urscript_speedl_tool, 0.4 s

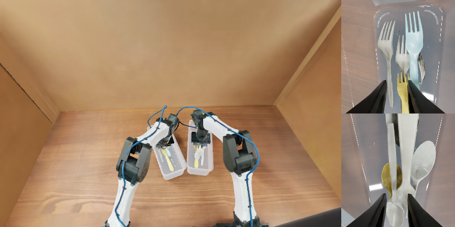R 171 840 490, 1 100 0, 99 -1 -11, 28. L -43 837 489, -17 97 18, 94 10 33, 28. Camera 891, 1 75 66, 100 -1 0

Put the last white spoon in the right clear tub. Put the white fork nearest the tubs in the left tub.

speedl(in_tool([-0.003, 0.000, -0.201, -0.01, 0.01, 0.00]), a=5) # right
rq_move(143) # right
speedl(in_tool([0.045, -0.019, -0.181, 0.00, 0.00, -0.01]), a=5) # left
rq_move(143) # left
